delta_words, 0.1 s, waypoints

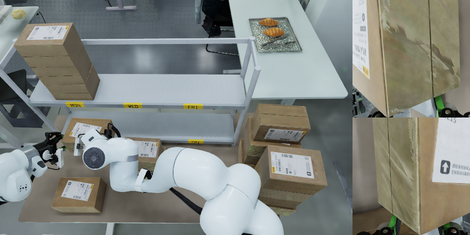R -358 921 500, -20 79 58, 8 -57 82, 45. L -570 923 519, 33 63 70, -6 76 -65, 46. Camera 1118, -5 82 56, 100 6 0

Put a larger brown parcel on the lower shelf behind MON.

R left 26 down 32 away 29 tipleft 1 open 1 L left 7 down 34 away 30 tipaway 1 tipleft 1
